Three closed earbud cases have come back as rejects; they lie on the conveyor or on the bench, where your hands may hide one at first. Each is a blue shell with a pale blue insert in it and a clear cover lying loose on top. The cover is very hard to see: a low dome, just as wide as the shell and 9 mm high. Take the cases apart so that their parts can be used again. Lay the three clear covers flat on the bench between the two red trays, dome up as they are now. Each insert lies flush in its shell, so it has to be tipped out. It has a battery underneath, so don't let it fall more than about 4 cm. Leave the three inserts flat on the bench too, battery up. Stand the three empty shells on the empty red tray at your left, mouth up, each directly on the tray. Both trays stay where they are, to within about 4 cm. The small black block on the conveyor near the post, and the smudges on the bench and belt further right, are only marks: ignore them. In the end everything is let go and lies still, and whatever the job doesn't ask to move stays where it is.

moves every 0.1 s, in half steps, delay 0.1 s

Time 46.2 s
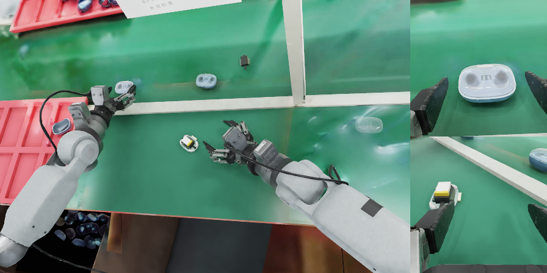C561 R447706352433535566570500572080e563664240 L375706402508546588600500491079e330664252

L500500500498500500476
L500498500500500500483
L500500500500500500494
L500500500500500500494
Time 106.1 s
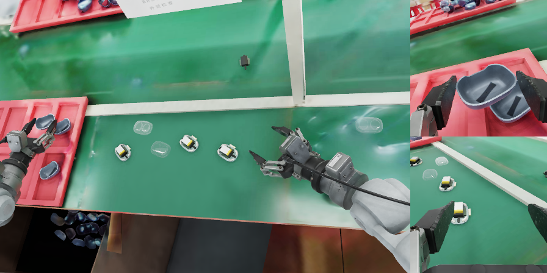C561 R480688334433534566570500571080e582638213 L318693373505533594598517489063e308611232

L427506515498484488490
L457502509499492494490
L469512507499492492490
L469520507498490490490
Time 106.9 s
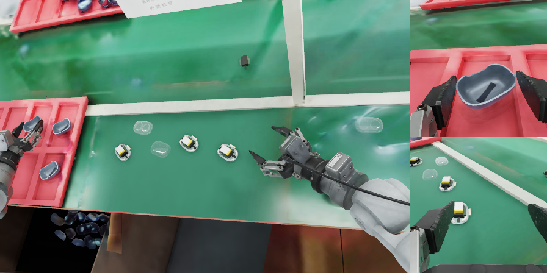C561 R480688334433534566570500571080e582638213 L302699376497537593600504502063e308617233

L494514503499496496490
L496516501
L496516501500496498490
L494516501499494496490
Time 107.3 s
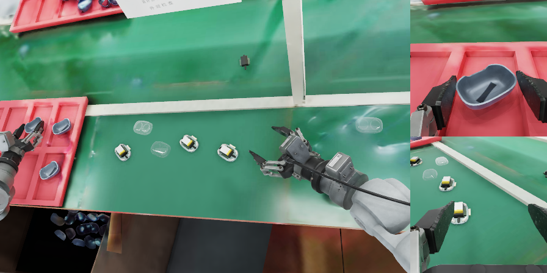C561 R480688334433534566570500571080e582638213 L301702376496537593600502504063e308619234

L498514500
L496506501500498498518e501514494
L496502501500498500518e501512494
L496504499500498500514
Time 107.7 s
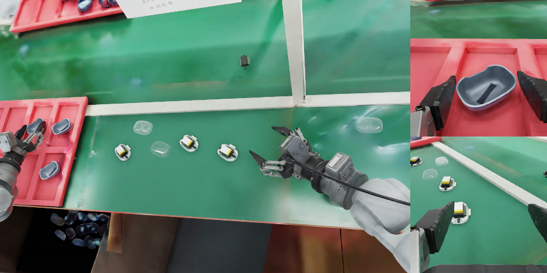C561 R480688334433534566570500571080e582638213 L301703376495537593600500506070e308621234

L498504498
hold
hold
hold
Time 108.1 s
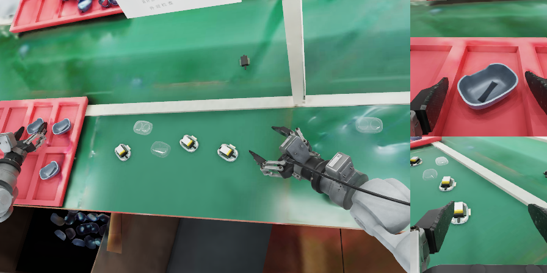C561 R480688334433534566570500571080e582638213 L301703376494537593600500506079e308622233

hold
hold
hold
hold
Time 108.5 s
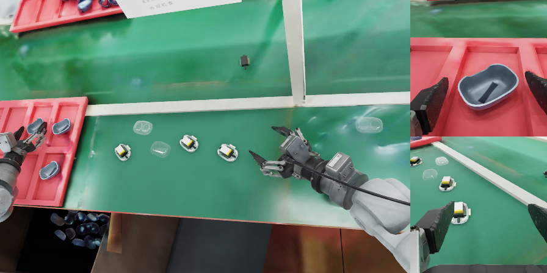C561 R480688334433534566570500571080e582638213 L301703376494537593600500506079e308621233

L500486500
L500472498
L500452490
L503444479
L507446470
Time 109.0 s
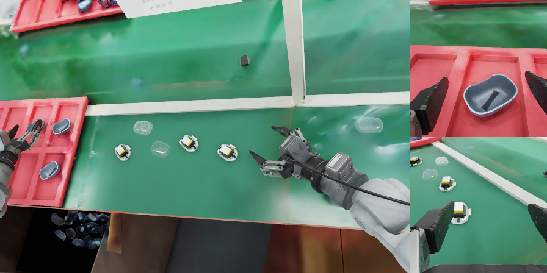C561 R480688334433534566570500571080e582638213 L300697375494537593600499507079e308614233

L510452464
L508464466
L509474472
L507490485
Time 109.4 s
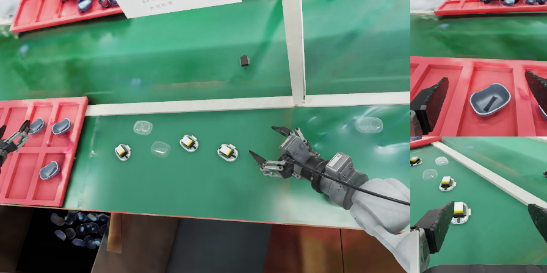C561 R480688334433534566570500571080e582638213 L300687369493537593600500507079e309599232

L505498495
L504502497
hold
hold
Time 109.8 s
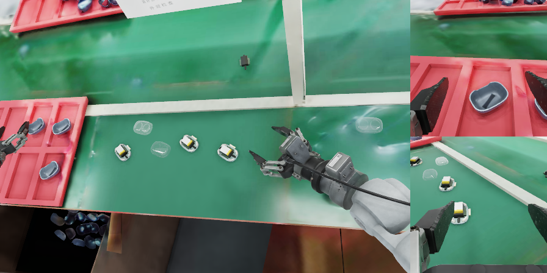C561 R480688334433534566570500571080e582638213 L301686368494537593600500507079e309596232

hold
hold
hold
hold
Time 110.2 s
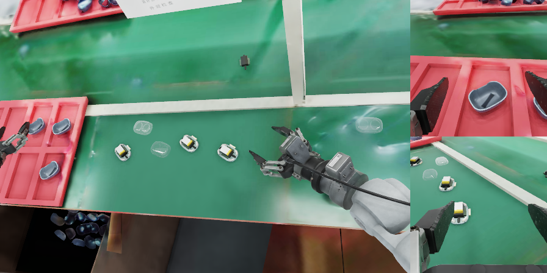C561 R480688334433534566570500571080e582638213 L301686368494537593600500507079e309596232

hold
hold
hold
hold
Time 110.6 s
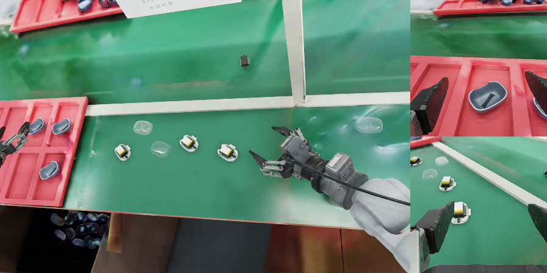C561 R480688334433534566570500571080e582638213 L301686368494537593600500506079e309596232

hold
hold
hold
hold
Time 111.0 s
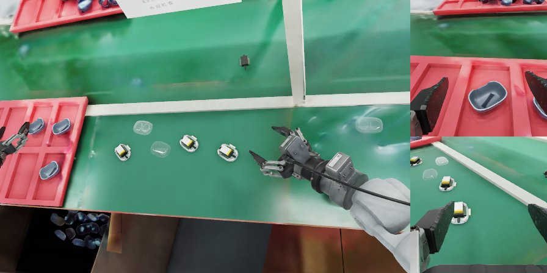C561 R480688334433534566570500571080e582638213 L301686368494537593600500506079e309596232

done
